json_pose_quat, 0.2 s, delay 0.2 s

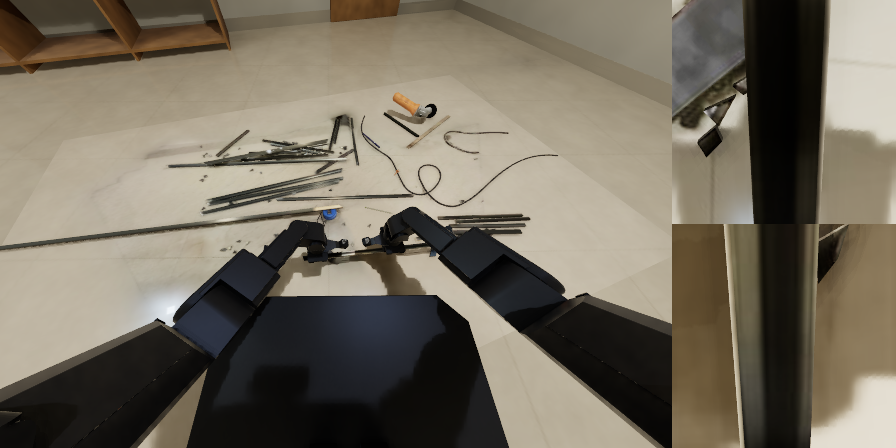R 499 -180 77, 0 -3 -100, 99 11 0, 15. L 470 84 80, 0 2 -100, -99 -10 0, 15. Base. Camera 220 26 751, 50 -1 -87, -1 -100 1
{"right": {"position": [0.499, -0.180, 0.077], "rotation": [0.013, 0.668, 0.744, -0.012], "gripper": 0.015}, "left": {"position": [0.470, 0.084, 0.080], "rotation": [0.007, -0.743, 0.670, 0.004], "gripper": 0.015}, "base": [0.000, 0.000, 0.000]}

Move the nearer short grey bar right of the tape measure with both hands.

{"right": {"position": [0.499, -0.173, 0.080], "rotation": [0.007, 0.665, 0.747, -0.002], "gripper": 0.000}, "left": {"position": [0.472, 0.093, 0.080], "rotation": [0.006, -0.745, 0.667, 0.000], "gripper": 0.000}, "base": [0.000, 0.000, -0.001]}
